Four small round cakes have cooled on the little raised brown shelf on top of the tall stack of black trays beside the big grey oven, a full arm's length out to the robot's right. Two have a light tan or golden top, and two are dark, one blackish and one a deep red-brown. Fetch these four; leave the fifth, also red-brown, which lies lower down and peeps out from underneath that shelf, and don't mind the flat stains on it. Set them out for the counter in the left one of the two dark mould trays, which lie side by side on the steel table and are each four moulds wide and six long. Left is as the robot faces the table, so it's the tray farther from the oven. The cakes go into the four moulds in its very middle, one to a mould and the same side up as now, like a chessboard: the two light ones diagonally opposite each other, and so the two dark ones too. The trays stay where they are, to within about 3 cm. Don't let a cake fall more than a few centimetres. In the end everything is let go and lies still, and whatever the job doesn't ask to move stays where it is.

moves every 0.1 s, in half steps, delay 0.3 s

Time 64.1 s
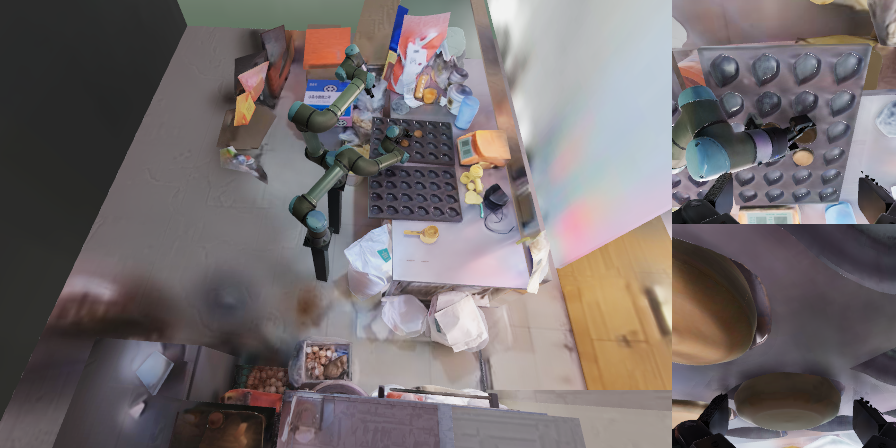C563 R630951670544564562419500558088 L563860662550587494513500599088

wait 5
R497484494
R492466486
R477438464
R466420447
R448406416500502500500
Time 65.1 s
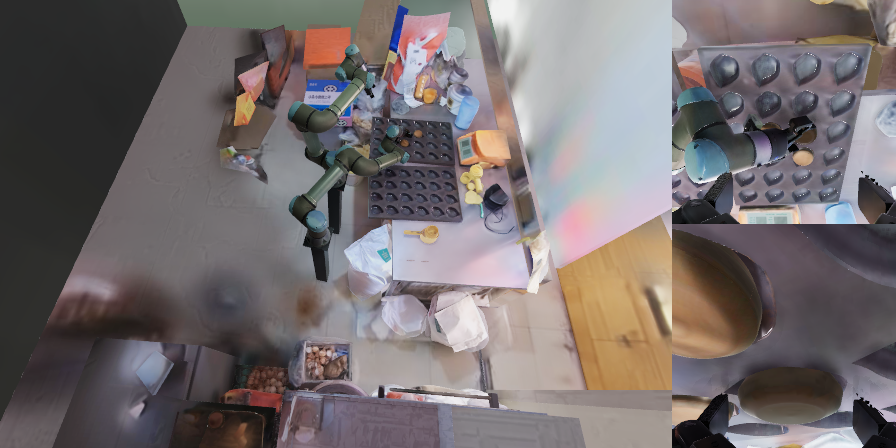C563 R630949669545564562419500558088 L563860662550587494513500599088

R441402401
R436410382500504500500
R438414378
R440424370500506500500
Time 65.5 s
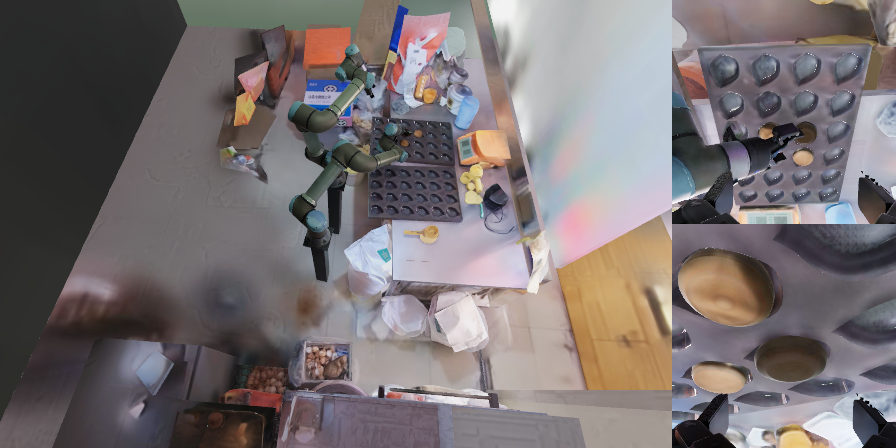C563 R623935659545564562419500559088 L563860662550587494513500599088

R440432366
R446440360500508500500
R447446356500508500500
R457452352500510500500
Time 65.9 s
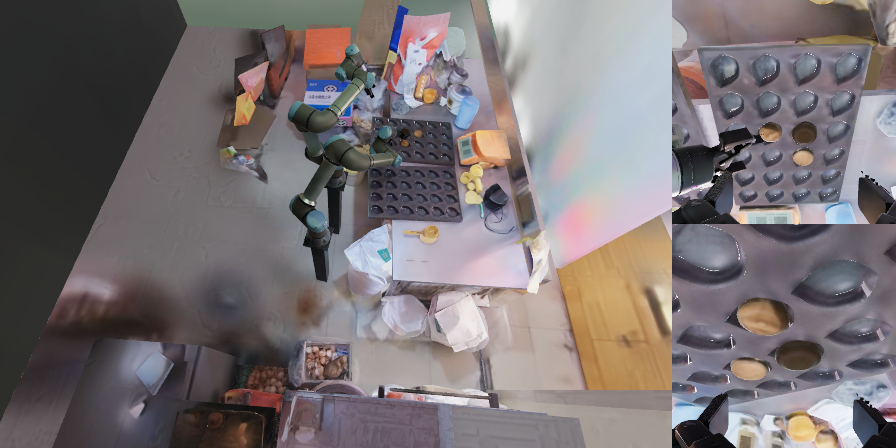C563 R612919636546564561421500561088 L563860662550587494513500599088

R461454348500512500500
R469462345500514500500
R473464343500516500500
R484472340500516500500
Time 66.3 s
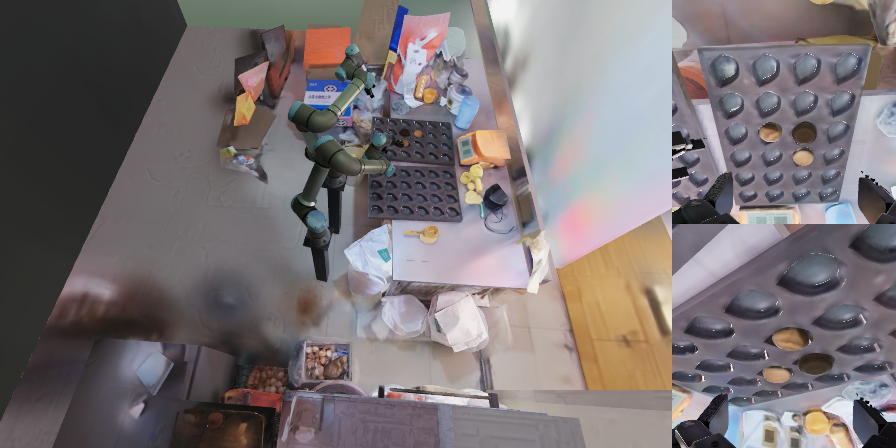C563 R603909610550565558424500565088 L563860662550587494513500599088

R488474340500518500500
R498476339500520500500
R503478339500522500500
R511482337500524500500
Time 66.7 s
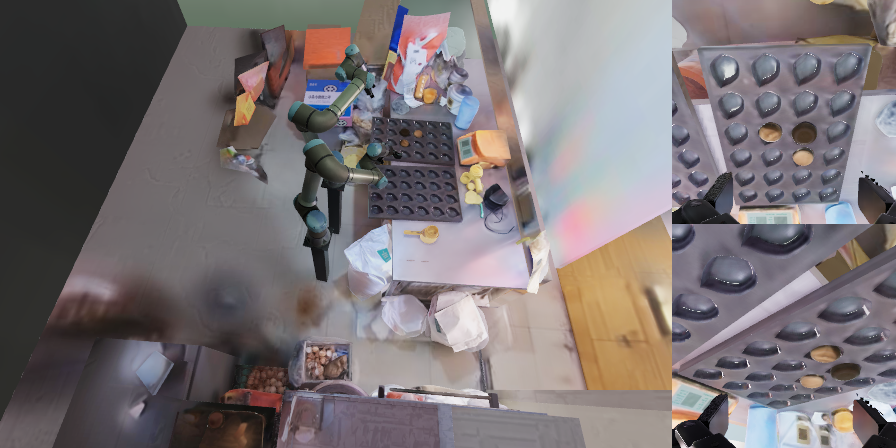C563 R598903581555565553431500572088 L563860662550587494513500599088

R513484338500526500500
R517486338500528500500
R520488337500530500500
R520488337500530500500
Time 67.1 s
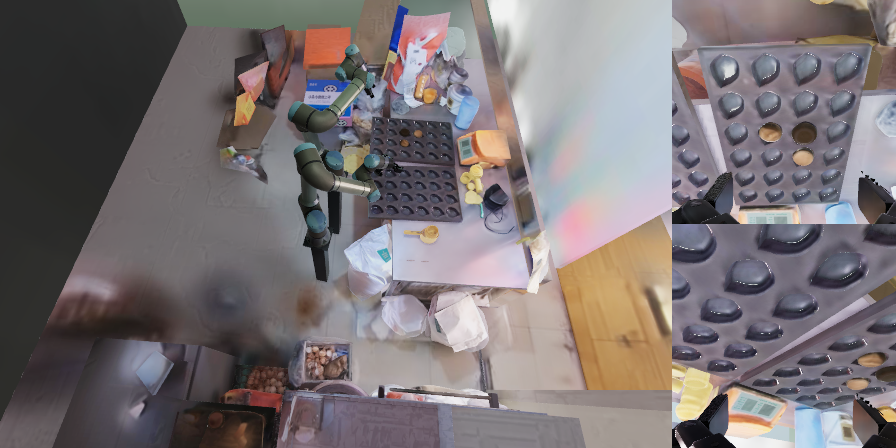C563 R599899552562564545442500581088 L563860662550587494513500599088

R520488337500530500500
R516490337499532502500
R516492337499532502500
R509492336500534500500
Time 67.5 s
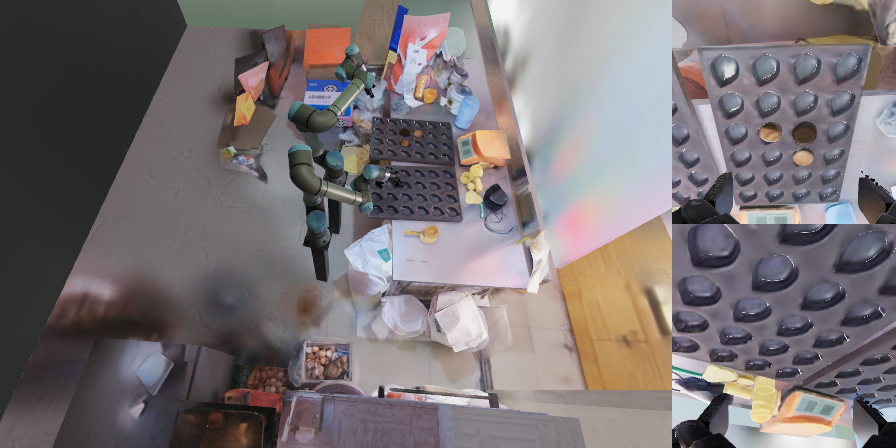C563 R603896522570564533458500591088 L563860662550587494513500599088

R507492336500534500500
R499494337502534501500
R495494337501534503500
R487496335500534500500
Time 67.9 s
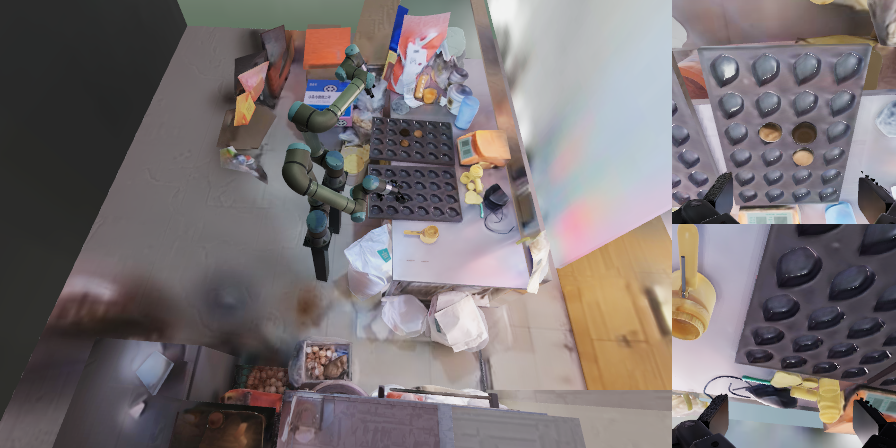C563 R606894492575564517477500597088 L563860662550587494513500599088

R482494336500536500500
R473496339500536500500
R466496339502536501500
R458498341500536500500
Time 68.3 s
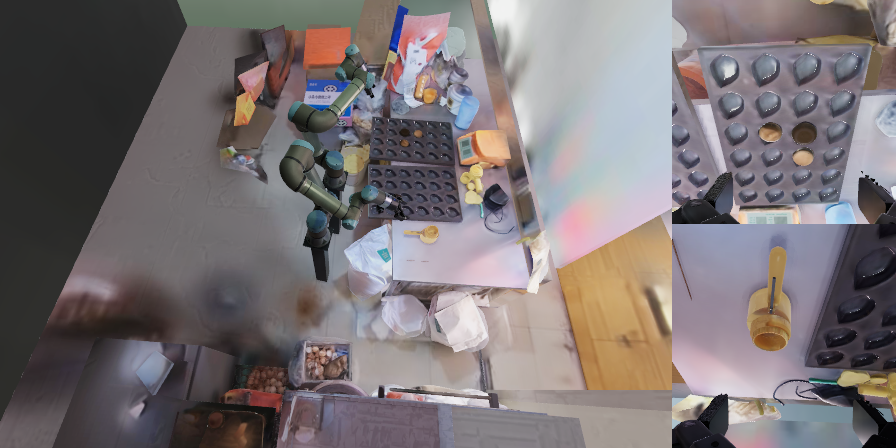C563 R604892463577564501499500600088 L563860662550587494513500599088

R454498341500536500500
R447498344500536500500
R442498346502536501500
R435500349502536501500
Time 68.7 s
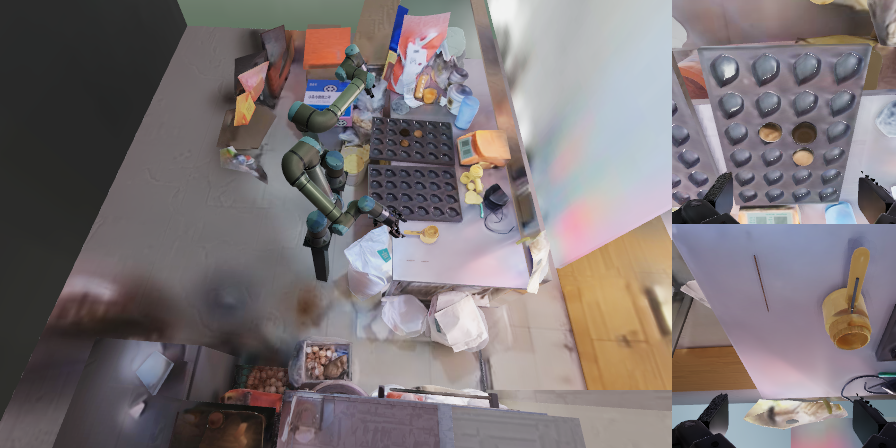C563 R598891433575564484521500598088 L563860662550587494513500599088

R430500351502536501500
R423498354500536500500
R420496357500536500500
R413496360500536500500
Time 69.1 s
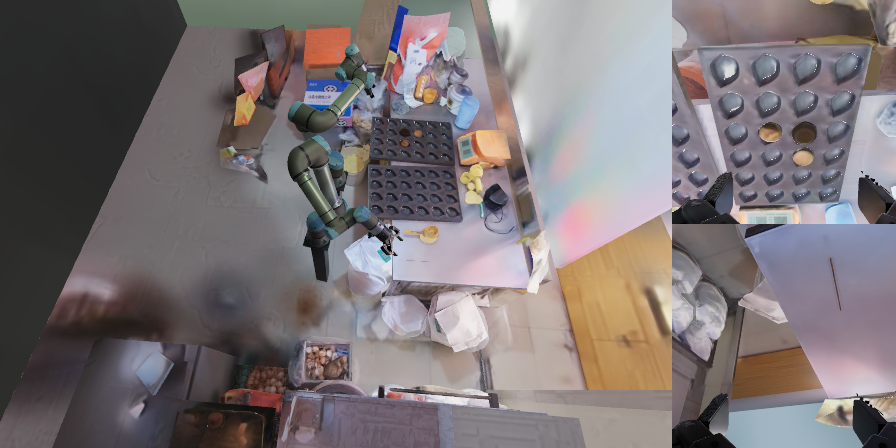C563 R588890406569564467543500590088 L563860662550587494513500599088

R408496361500536500500
R399498368500536500500
R398498372500536500500
R389498379500536500500
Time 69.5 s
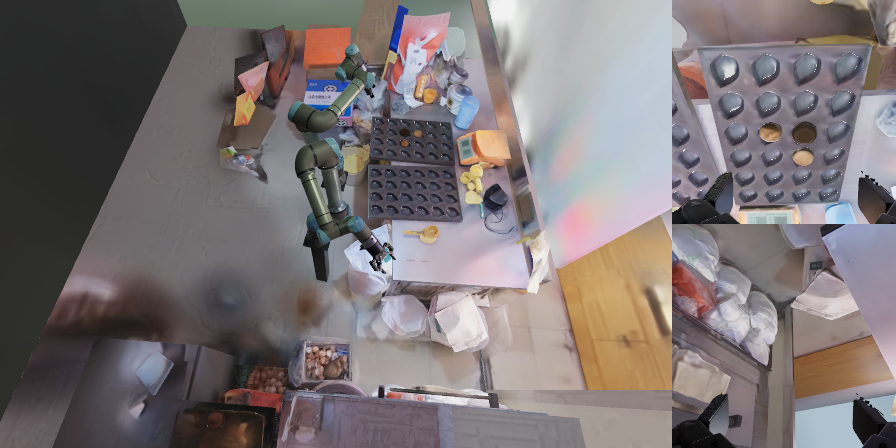C563 R573889380560564452562500578088 L563860662550587494513500599088

R384498383500536500500
R373498390500538500500
R371498394502538501500
R366498404502536501500
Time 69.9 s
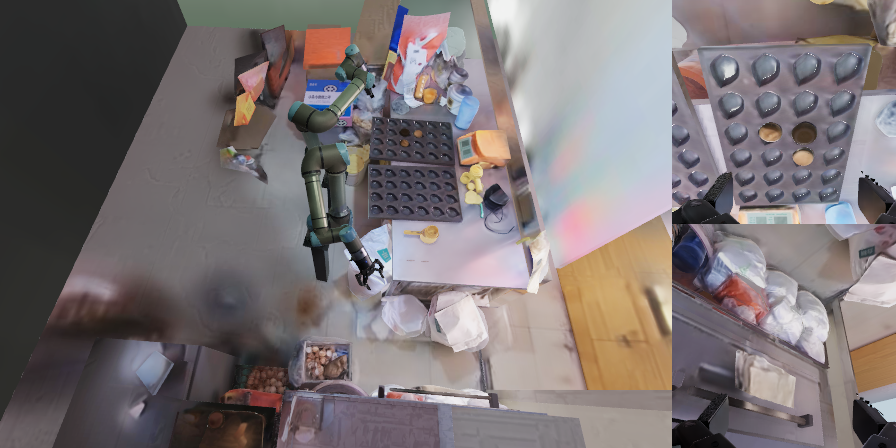C563 R554889357548564440578500562088 L563860662550587494513500599088

R364498408500534500500
R357500416500534500500
R356498417500534500500
R353498423502532501500
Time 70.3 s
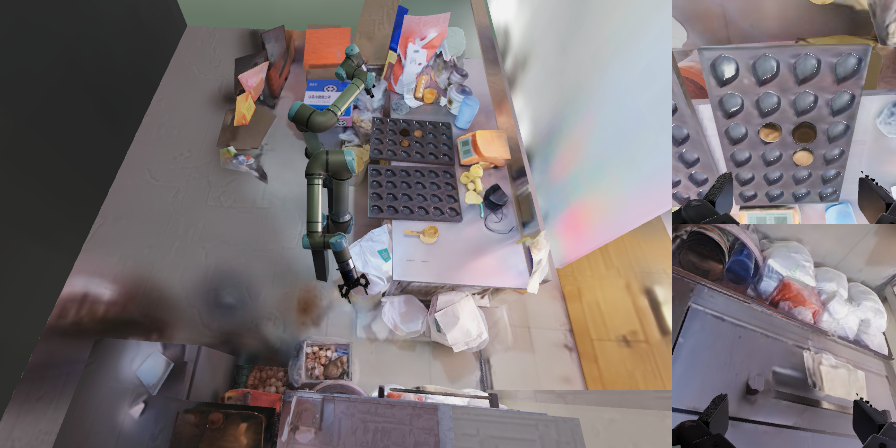C563 R530888338533564431590500543088 L563860662550587494513500599088

R352498424500532500500
R351500426500530500500
R351500426500530500500
R351498426500528500500
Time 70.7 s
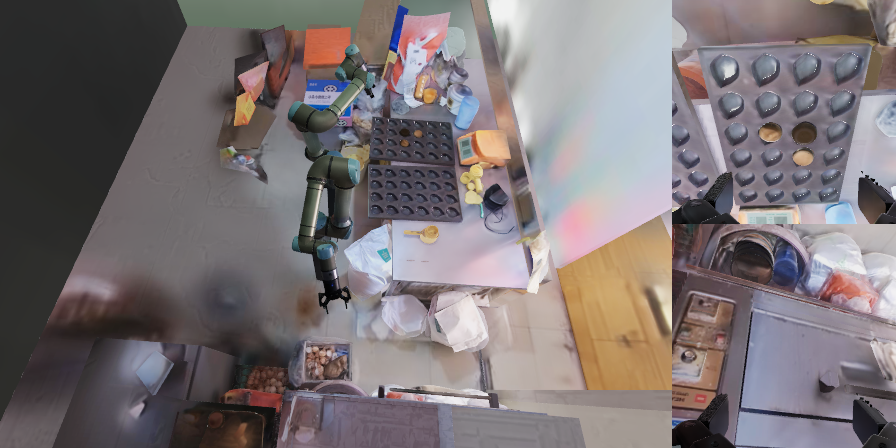C563 R504887324518564426597500523088 L563860662550587494513500599088

R352498424500528500500
R354498421500526500500
R358500418501526498500
R360500415501524498500
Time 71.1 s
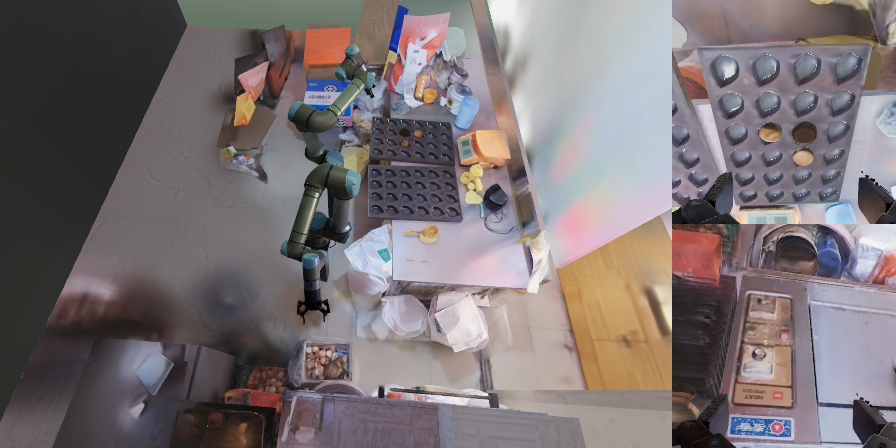C563 R477887310504564423600500505088 L563860662550587494513500599088

R361502413500524500500
R364502408500520500500
R366504404500520500500
R368506401501518498500
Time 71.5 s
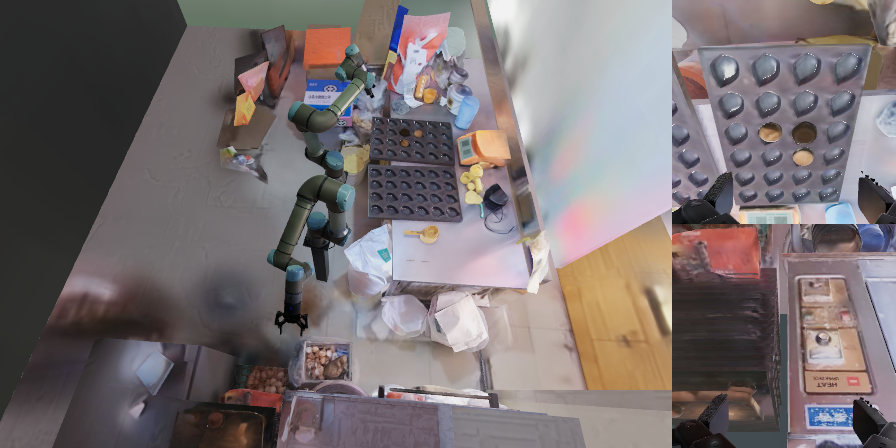C563 R452886296492564424599500489088 L563860662550587494513500599088

R371510398503520499500
R373514395503518499500
R378516391500516500500
R382524388500514500500
